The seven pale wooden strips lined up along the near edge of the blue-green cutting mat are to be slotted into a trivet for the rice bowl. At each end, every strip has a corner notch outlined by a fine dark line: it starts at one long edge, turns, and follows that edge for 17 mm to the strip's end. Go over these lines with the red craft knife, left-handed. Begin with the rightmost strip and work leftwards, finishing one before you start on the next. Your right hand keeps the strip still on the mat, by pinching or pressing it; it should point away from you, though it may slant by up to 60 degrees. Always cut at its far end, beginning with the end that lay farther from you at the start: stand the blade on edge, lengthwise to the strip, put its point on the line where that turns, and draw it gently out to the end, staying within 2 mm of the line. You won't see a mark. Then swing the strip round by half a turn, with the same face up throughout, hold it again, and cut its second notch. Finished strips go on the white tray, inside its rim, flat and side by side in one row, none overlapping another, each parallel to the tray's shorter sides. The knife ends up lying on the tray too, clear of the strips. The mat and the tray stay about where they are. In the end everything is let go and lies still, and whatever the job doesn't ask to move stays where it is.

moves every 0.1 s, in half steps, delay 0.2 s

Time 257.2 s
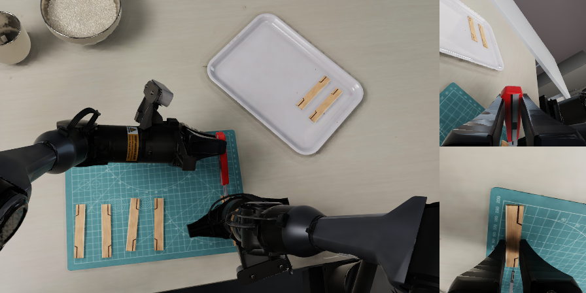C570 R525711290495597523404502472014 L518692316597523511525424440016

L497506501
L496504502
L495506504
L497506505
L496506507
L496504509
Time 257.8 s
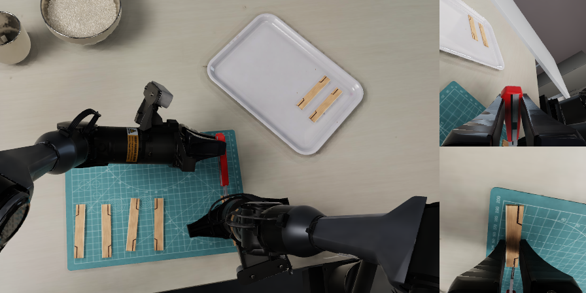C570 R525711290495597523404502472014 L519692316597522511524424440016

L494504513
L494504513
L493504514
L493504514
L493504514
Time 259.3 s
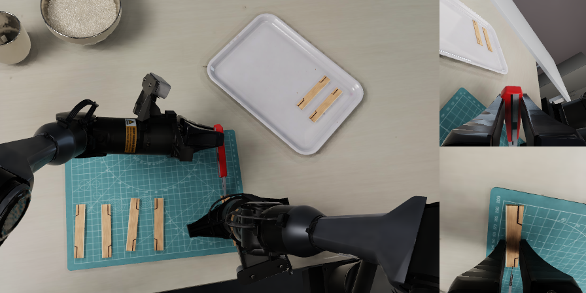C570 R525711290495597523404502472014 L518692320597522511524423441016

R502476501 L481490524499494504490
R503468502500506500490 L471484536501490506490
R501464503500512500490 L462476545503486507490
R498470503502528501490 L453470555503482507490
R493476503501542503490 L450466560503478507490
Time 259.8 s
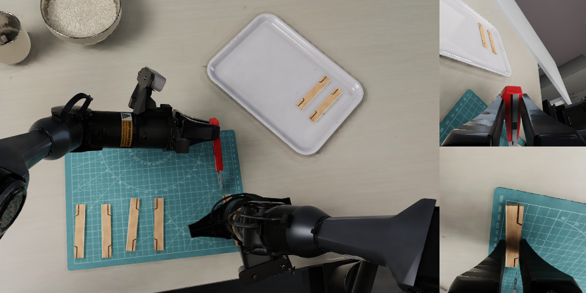C570 R526709290497597523403503474014 L513691325596524515528422443016

R493482500502570504490 L448472562503478507490
R493486500501588503490 L450478560502478508490
R497490498502614501490 L454482553502482508490
R498490496500630500490 L460484545501484506490
R499490494500646500490 L470484533502488504490
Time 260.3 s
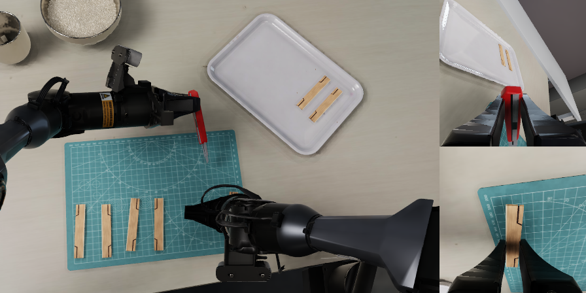C570 R526708291506597523402502518014 L505688335593526526537423448016

R498490492500652500490 L480486523502492504490
R500490493500656500490 L487486515504494505490
R500490493500658500490 L489486512505496503490
R498488492500658500490 L490486510505496503490
R497488491497656501490 L492488509
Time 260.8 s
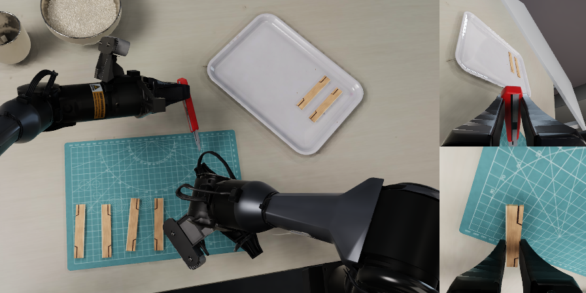C570 R526708290525597506476501597014 L502688338591528530540423450016

R495488489497654501490 L493488510
R494488491499652502490 L493488510
R491488492499638502490 L493490507
R490488493499626502490 L497494505
R493488493496602502490 L498496503
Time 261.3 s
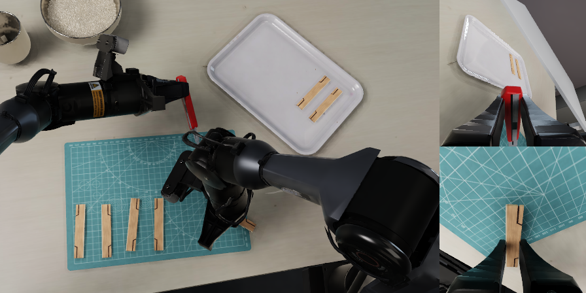C570 R526708289520597484565499576014 L501687339591528532541424450016

R493488493498582503490
R489492498501556506490
R487496501501538506490
R486504503501522506490
R489510502501512506490
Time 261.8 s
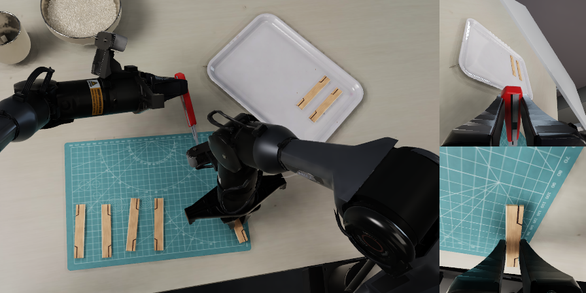C570 R526709288511596475594498533014 L501686339590528532542424449016

R490510500501506506490
R492508502
R492500502
R492498502
R493496500
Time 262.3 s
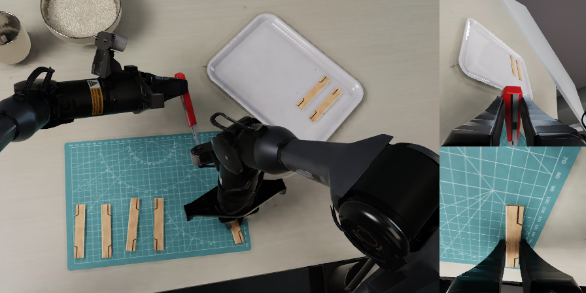C570 R526711288509596475596498529014 L501686339590528532541424450016

R493496500
R492492497505502503521
R492486497508502506521
R495486494525502510516
R495488494540500515500 L501500498
R495488494557498519500 L504502493500502500490
R493486496565498522500 L511502488500504500490
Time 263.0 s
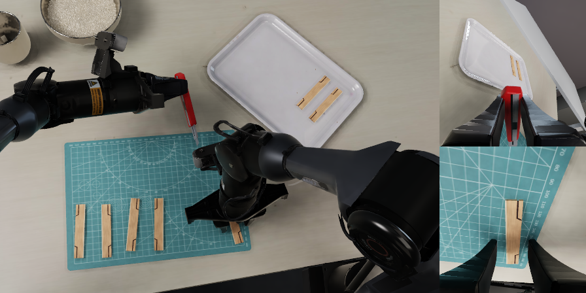C570 R527711286506599484596498527033 L501686339590528532541424450016

R491490499559498521500 L524504472501508498490
R489494502547500520500 L536504457501514498490
R486496503529500515500 L550506440501518496490
R485496504517500511500 L561506428500522493490
R488494504510498507500 L565512423500522493490
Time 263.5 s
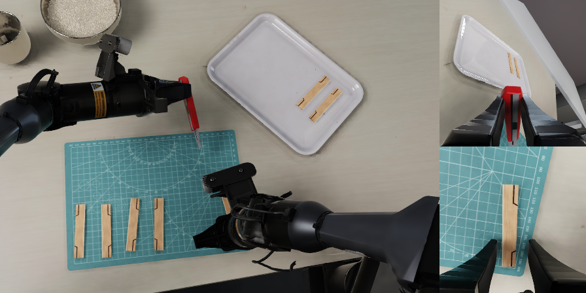C570 R528712285497598521596497526033 L506687334592528527538425447016

R492494502504498505500 L565518423500522493490
R496494499 L557522430500520493490
R497496498 L551526436500518493490
R498496496 L537528450499512494490
R498498496 L525524464498508496490
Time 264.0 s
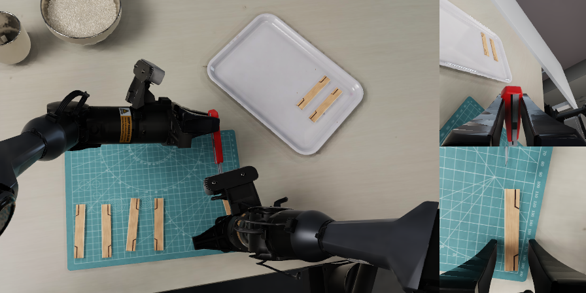C570 R527712286496597523597498526033 L518688321596524514528425440016

R499500497502498501467 L513520477497504498490
R499502497502498501467 L507516486
R504504498503498499481 L505514489
R507504497501498498487 L504514491494502498490
R507504497501498498487 L504514491494502498490
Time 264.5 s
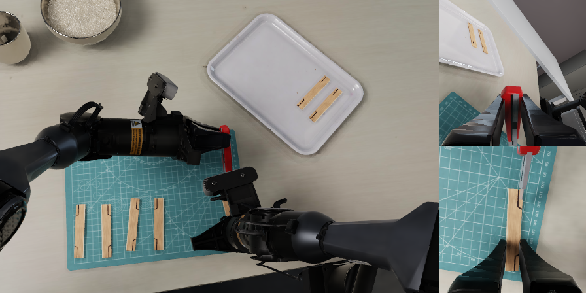C570 R526712285494597524597500526014 L520689318596524512526426438016

R504502498501496498487 L504514491494502498490
R504502498 L503512492
R504502498 L501508496
R505502496 L501504496
R506502499
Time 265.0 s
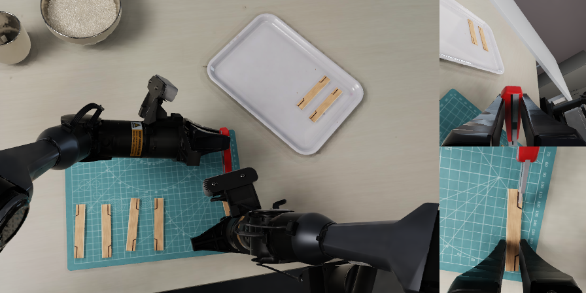C570 R526712285494597524597500526014 L520691318597523511525424440016

R506504499
R506504499
R505502496
R505502496
R507504497
R507504497
R506502499
R504502498 L498502499
R504502498 L498504499
R507504497 L498508499
R507504497 L500512500
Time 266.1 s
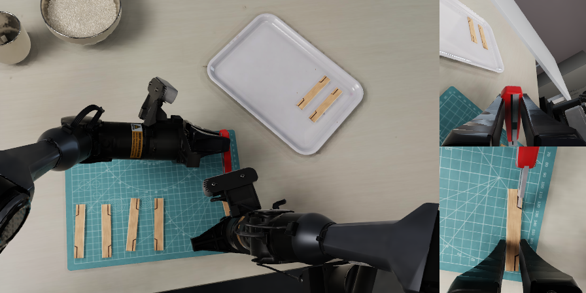C570 R526712285493597524597500526014 L520691317597523511525424440016

R505502496 L500512500
R505502496 L497510501
R505502496 L496506502
R507504497 L498506503
R506502499 L497506505
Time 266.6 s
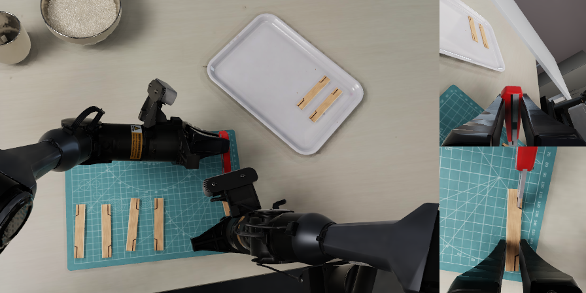C570 R526712285493597524597500526014 L520692317597523510524424440016

R506502499 L497506508
R507504497 L496506509
R507504497 L495504514
R505502496 L494504515
R504502498 L494504515
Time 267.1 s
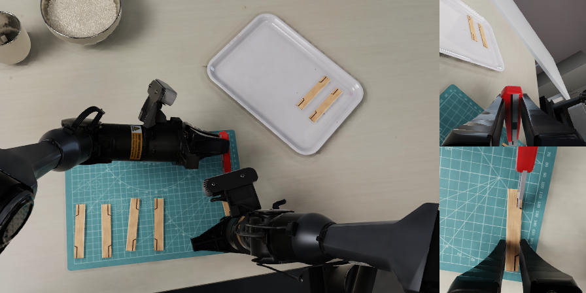C570 R526712285493597524597500526014 L520693317597522510524423441016

R505502496 L493504514
R507504497 L494504513
R507504497 L493504514
R507502497 L494504515
R507502497 L494504515
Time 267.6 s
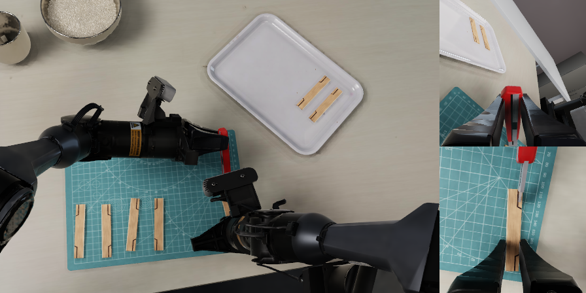C570 R526712285493597524596500526014 L519693319597522510524423441016

R507502497 L494504515
R505504496 L494504513
R505502496 L493504514
R504502498 L493504514
R507504497 L494504515
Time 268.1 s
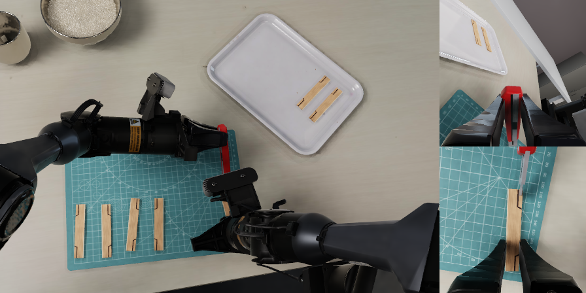C570 R526712285493597524596500526014 L519693320597522510524423441016

R507504497 L494504513
R507502497 L496504509
R507502497 L494504508
R507504497 L496502507
R507504497 L497502508
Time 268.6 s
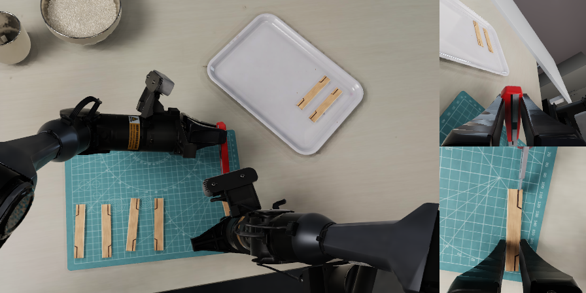C570 R526712285493597524596500526014 L519693321597522510524423441016

R505502496 L498502506
R505502496 L497502505
R507502497 L498502503
R507504497
R507504497
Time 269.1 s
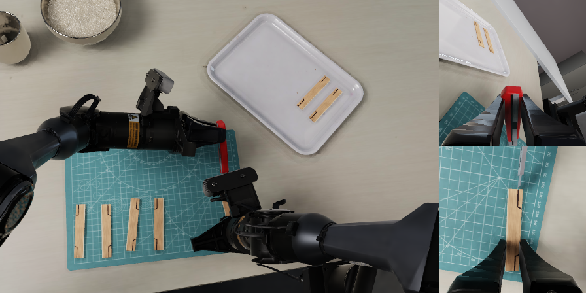C570 R526712285493597524596500526014 L518693322597523510524424440016

R507502497
R507502497
R507502497
R507498497 L490494510500496500490
R507492497 L479490520499492502490
R507468497 L462478537499486504490
R507442497 L450464548499480504490
R509438511499504497490 L443458555501478503490
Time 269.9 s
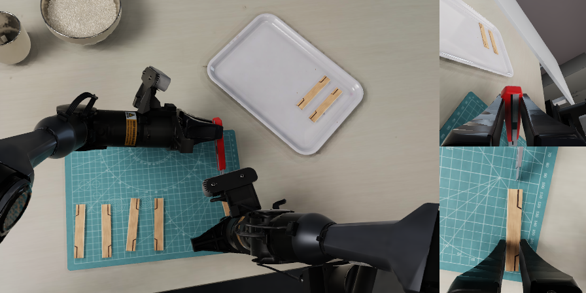C570 R527710285494597524596500528014 L514693326596525515529423443016

R509444526500510500490 L441462559501476503490
R521462558500524500490 L445472552499478504490
R531474582502534501490 L450476548499480504490
R545482615502546501490 L466478532501488503490
R555488636502556501490 L478480521502492501490
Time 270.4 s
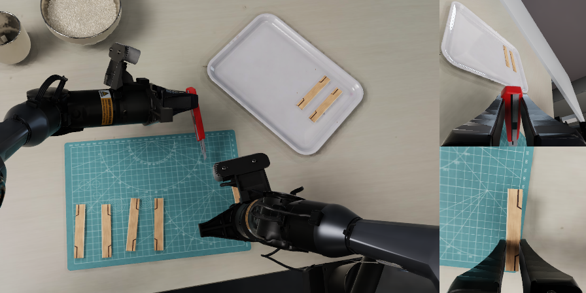C570 R531703292497597524599499516014 L504689336592528528539423449016

R562490651500560500490 L492482509
R565490658502562501490 L498484503
R566490659502564501490 L499484502
R568490660502564501490 L500484500
R566490649500562500490 L500484500
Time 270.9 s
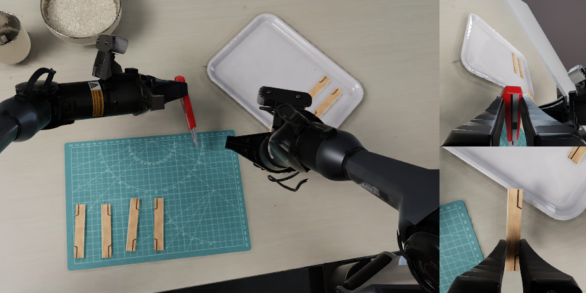C570 R543704322507597523596499473014 L501688339590529531542423451016

R562488639500560500490 L502484501
R551490610500548500490 L500486500
R541492586500538500490 L500492500
R526504551500524500490
R514512529500516500490
